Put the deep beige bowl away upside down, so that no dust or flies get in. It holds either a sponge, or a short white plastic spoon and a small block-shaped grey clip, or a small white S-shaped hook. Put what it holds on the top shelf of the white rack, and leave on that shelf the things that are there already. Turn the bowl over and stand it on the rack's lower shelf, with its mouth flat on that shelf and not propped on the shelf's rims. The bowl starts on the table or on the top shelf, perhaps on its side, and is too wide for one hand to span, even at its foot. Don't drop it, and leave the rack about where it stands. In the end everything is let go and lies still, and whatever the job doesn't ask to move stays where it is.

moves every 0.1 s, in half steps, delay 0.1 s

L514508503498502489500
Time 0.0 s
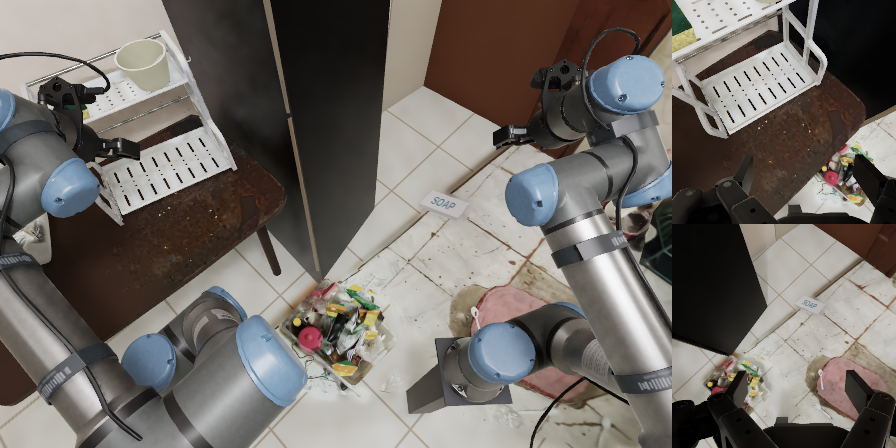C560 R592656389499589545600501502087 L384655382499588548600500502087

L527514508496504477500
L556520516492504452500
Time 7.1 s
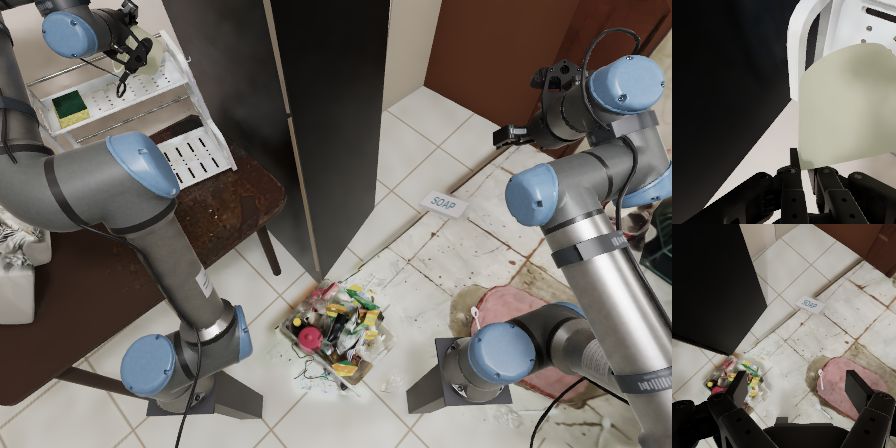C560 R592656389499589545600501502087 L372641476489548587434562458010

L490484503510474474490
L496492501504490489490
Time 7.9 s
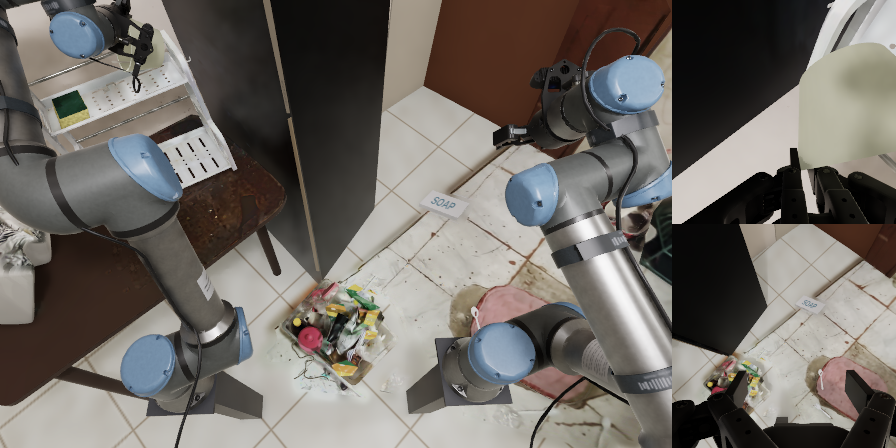C560 R592656389499589545600501502087 L371638476484545588451574454010

L495504496504500495490
L490510492508500490490
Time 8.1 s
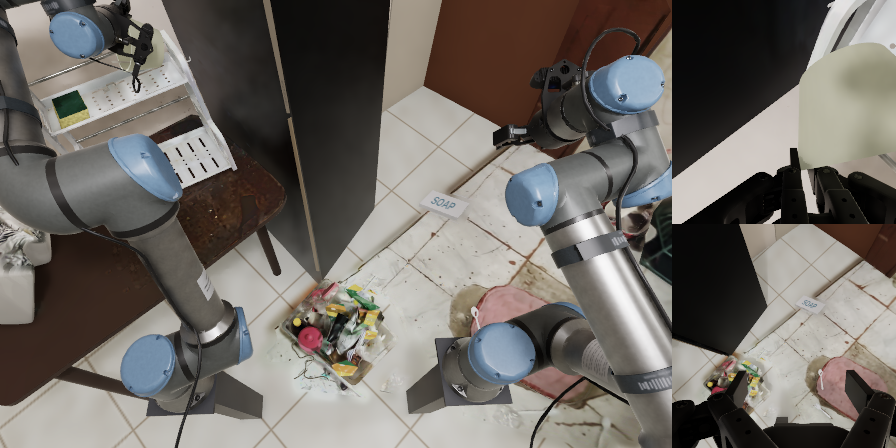C560 R592656389499589545600501502087 L370638476484544588451574454010

L478520484514500480490
L472526477519500473490
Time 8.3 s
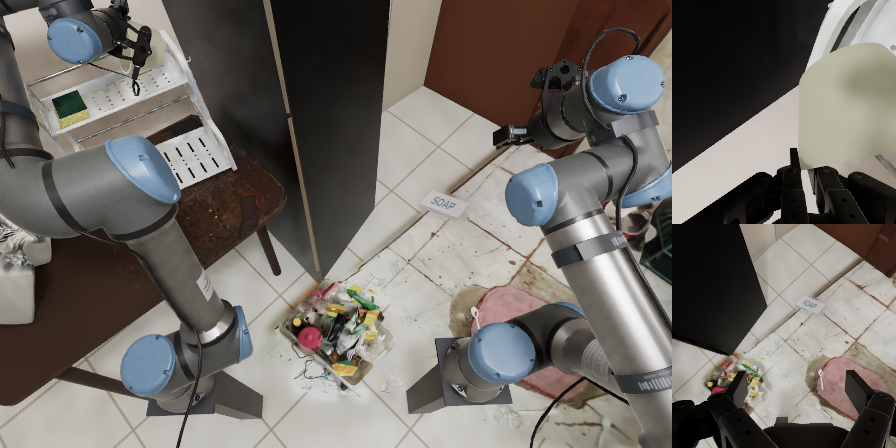C560 R592656389499589545600501502087 L369640475486542589454577456010

L469532474521500465490
L470532476524500464490
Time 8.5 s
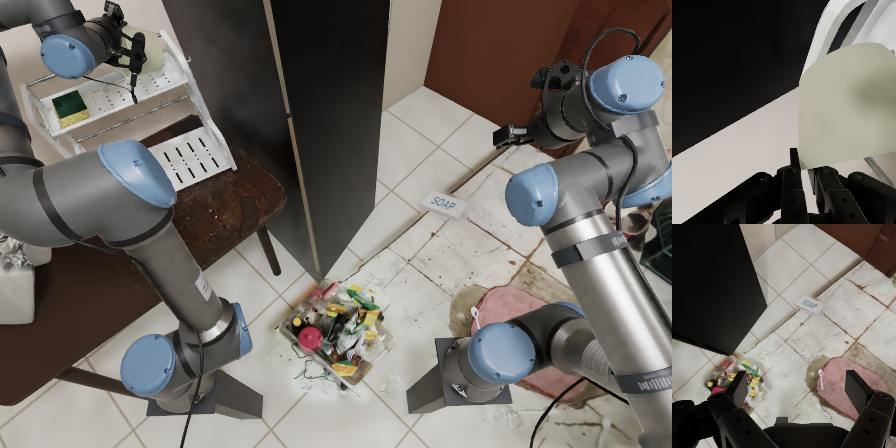C560 R592656389499589545600501502087 L367642473489538592462584461010

L475530480524500464490
L478528484523498466490
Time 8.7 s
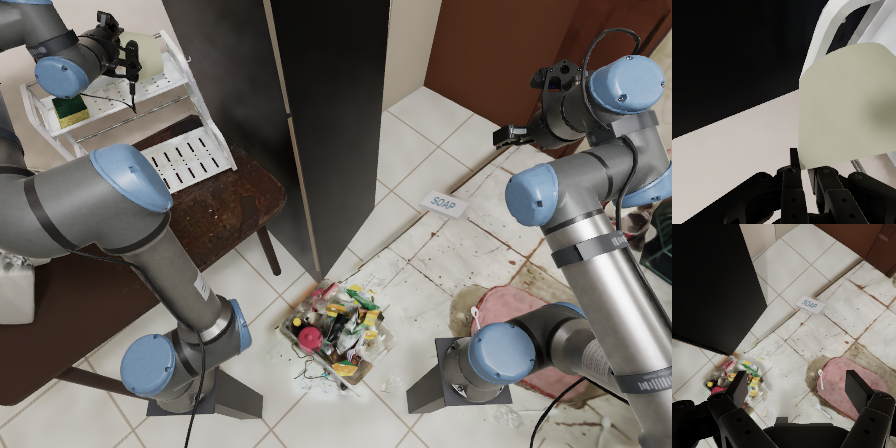C560 R592656389499589545600501502087 L364645471493532594472590467010

L485522488521500467490
L486518491520500469490
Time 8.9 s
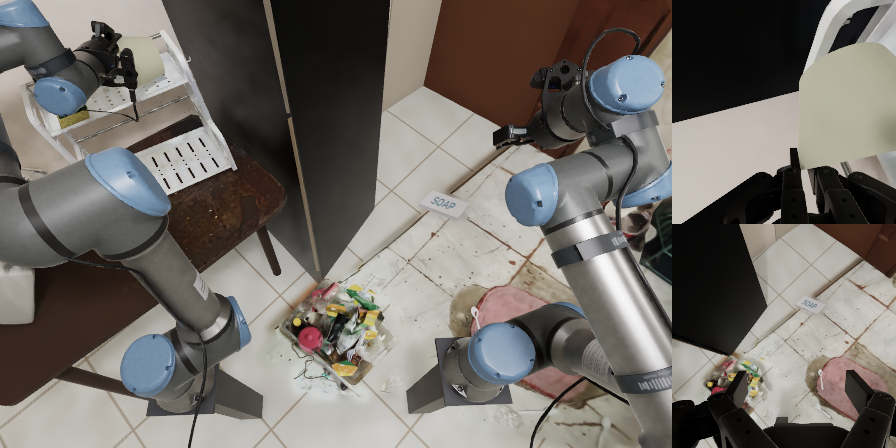C560 R592656389499589545600501502087 L362648470496526597482595474010

L488512491519500473490
L490510492515500476490
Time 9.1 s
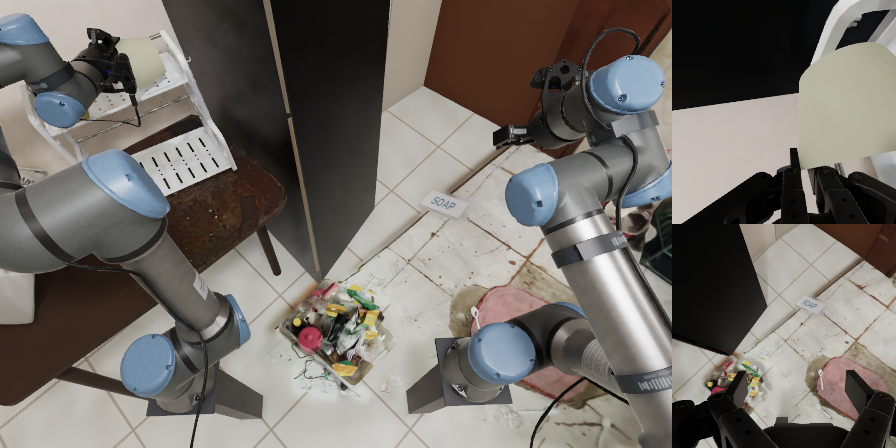C560 R592656389499589545600501502087 L361649469498520598491598480010

L490506492514500480490
L488506491514500480490
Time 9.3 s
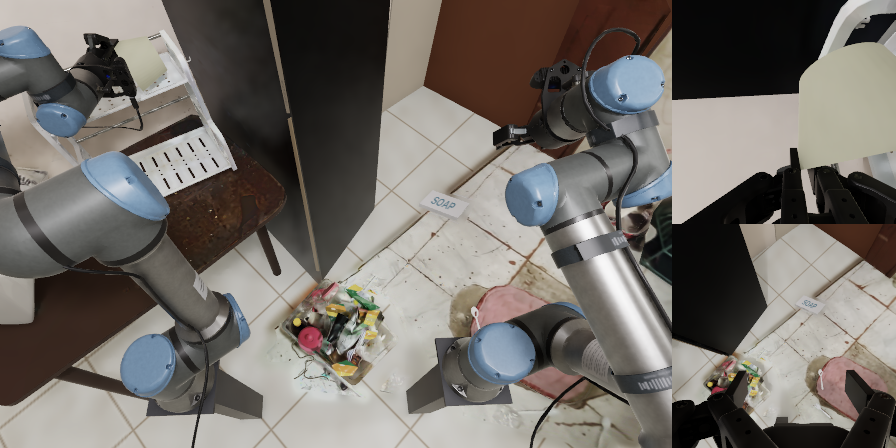C560 R592656389499589545600501502087 L360650468500514599500599486010

L486506491514500480490
L483506489515500478490
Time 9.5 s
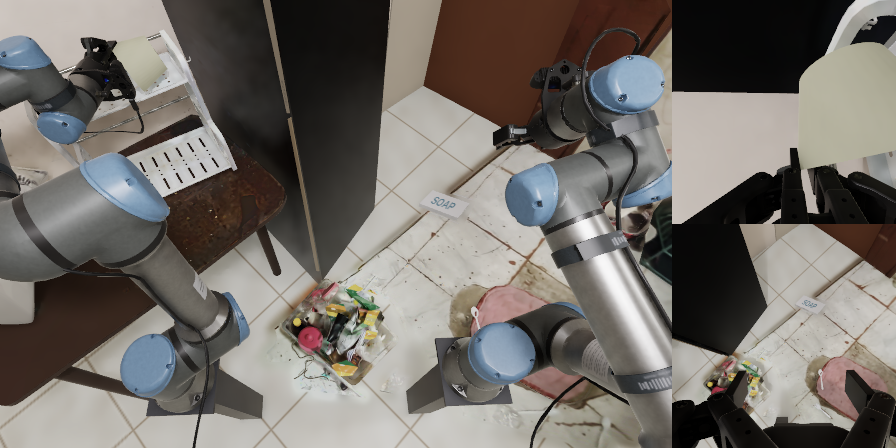C560 R592656389499589545600501502087 L359650468500511599505599489010

L481506487514500480490
L480506486514500480490
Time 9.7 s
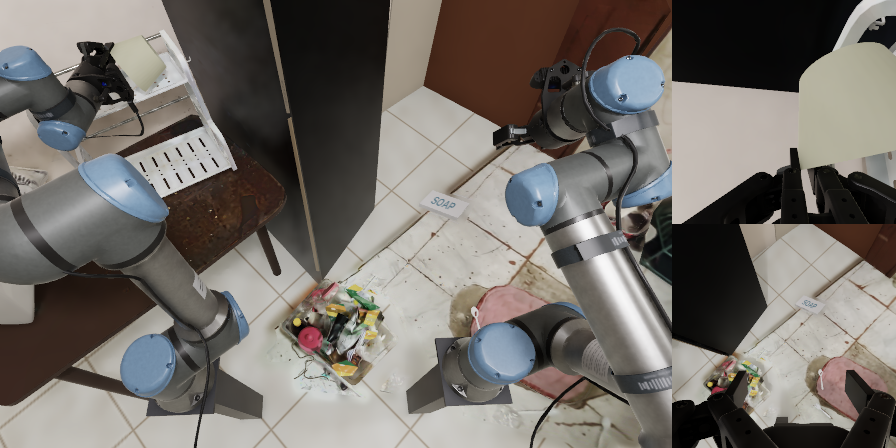C560 R592656389499589545600501502087 L357651467501506600512599494010

L481508487514500480490
L481508487514500480490
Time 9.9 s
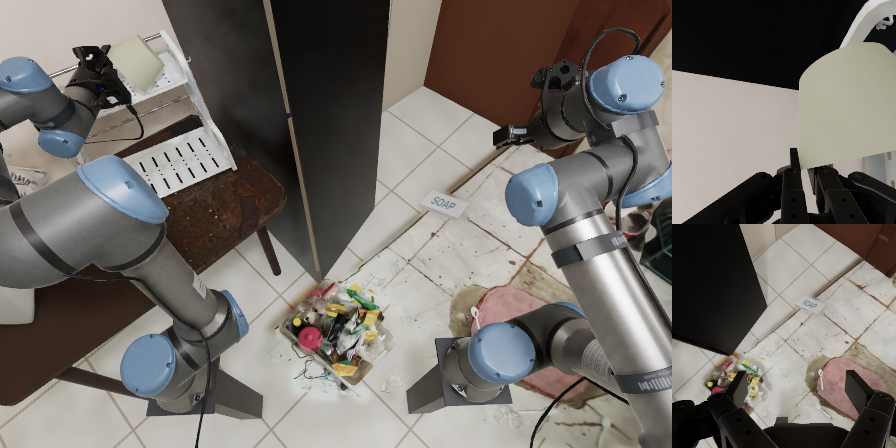C560 R592656389499589545600501502087 L356651465501502600518598498010

L485510488514500480490
L484510490514500480490
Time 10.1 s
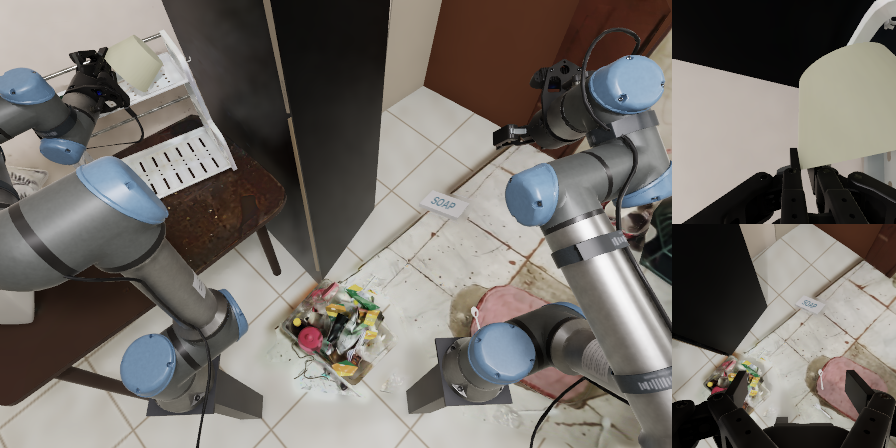C560 R592656389499589545600501502087 L354652464501496600526597504010

L495508496514500480490
L500506500514500480490
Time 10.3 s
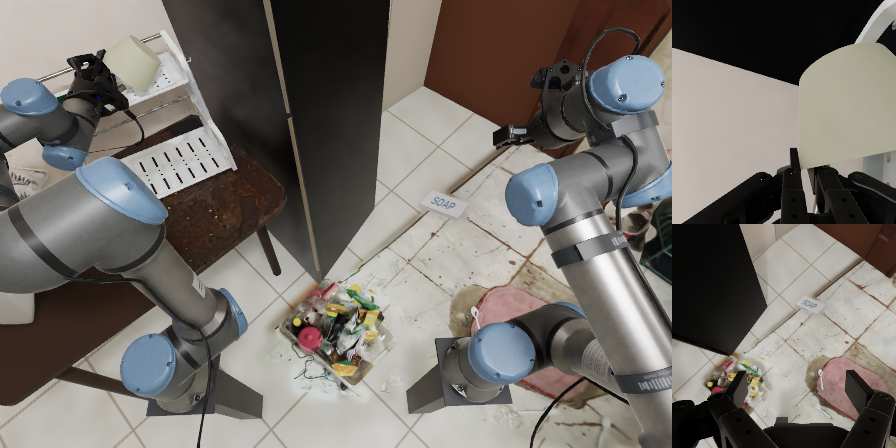C560 R592656389499589545600501502087 L353653463501492600532594508010

L519492513510500484490
L532482522507500488490
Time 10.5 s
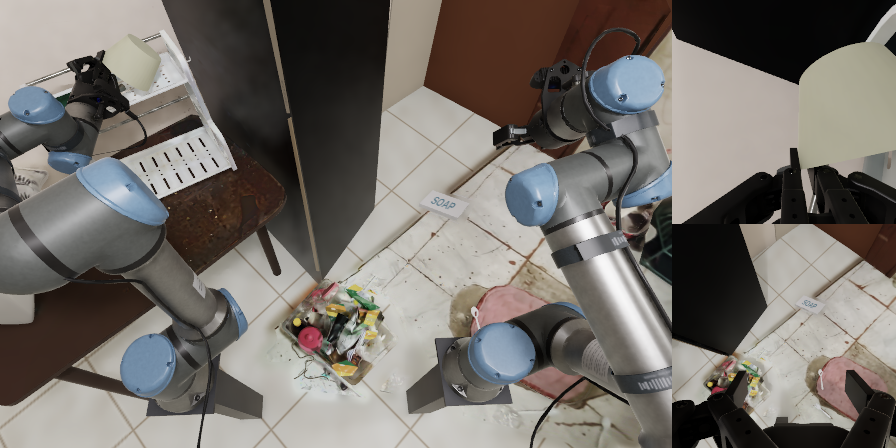C560 R592656389499589545600501502087 L353653464500488599536593511010

L536464524505500493490
L527456519
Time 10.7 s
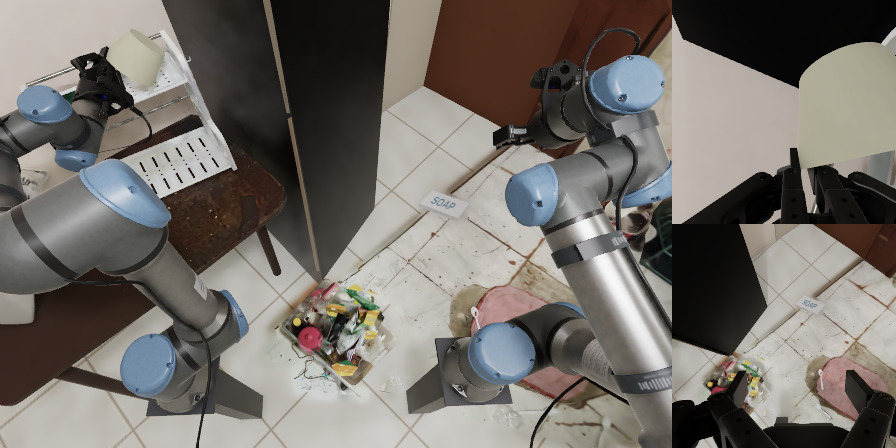C560 R592656389499589545600501502087 L356651466500487599539591512010

L517462513
L514470509
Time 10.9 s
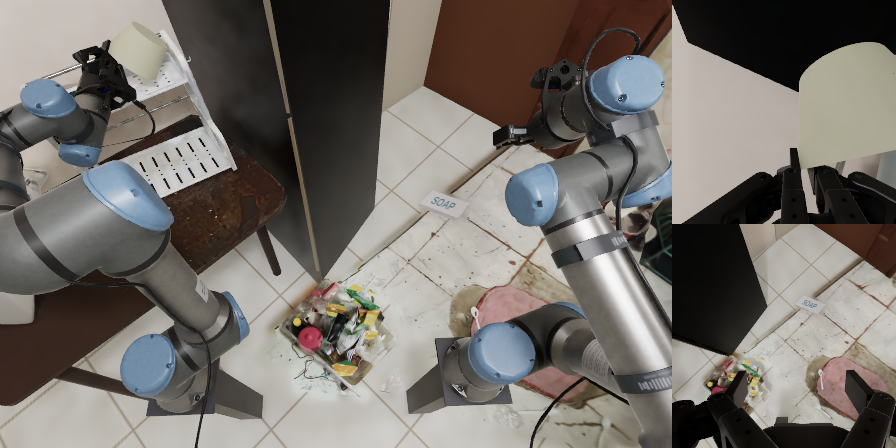C560 R592656389499589545600501502087 L358647467499486599540591513010

L507486505
L503492503
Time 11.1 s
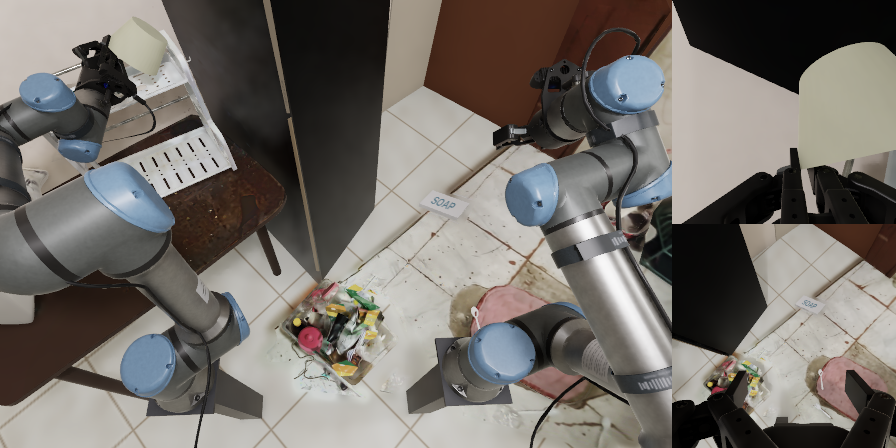C560 R592656389499589545600501502087 L359645468500486599540591513010

hold
hold
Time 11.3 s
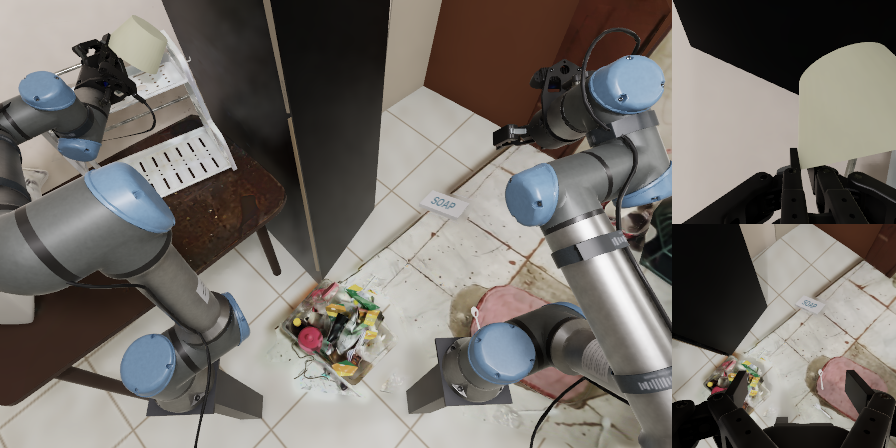C560 R592656389499589545600501502087 L359645468500486599540591513010

L509492488
L518486475
L541474440
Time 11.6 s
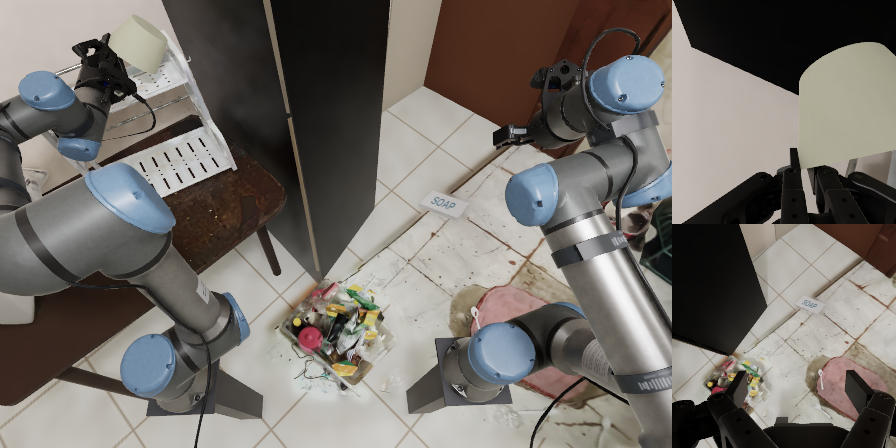C560 R592656389499589545600501502087 L361644466500485599540591513010

L556470418
L566494390498494493490
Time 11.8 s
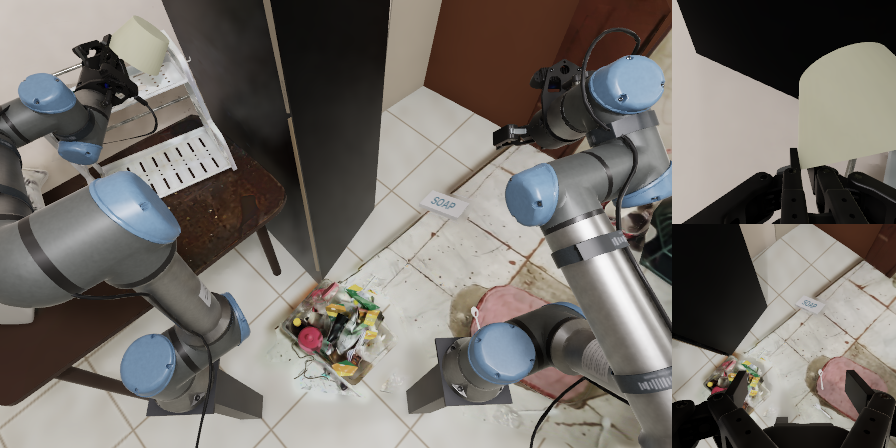C560 R592656389499589545600501502087 L364642461500486599540591513010

L564526378497488486490
L545582384494480475490
